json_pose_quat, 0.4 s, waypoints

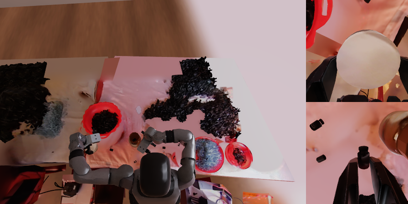R 231 45 115, 5 9 -99, 50 86 10, 13. L 185 368 141, 4 -14 -99, -94 -34 1, 69. Camera -115 14 1175, 51 1 -86, 3 -100 1
{"right": {"position": [0.231, 0.045, 0.115], "rotation": [0.012, 0.262, 0.964, 0.049], "gripper": 0.013}, "left": {"position": [0.185, 0.368, 0.141], "rotation": [0.043, 0.817, -0.572, 0.057], "gripper": 0.069}}

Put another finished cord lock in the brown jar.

{"right": {"position": [0.261, 0.128, 0.125], "rotation": [0.035, 0.308, 0.948, 0.070], "gripper": 0.000}, "left": {"position": [0.185, 0.368, 0.142], "gripper": 0.028}}
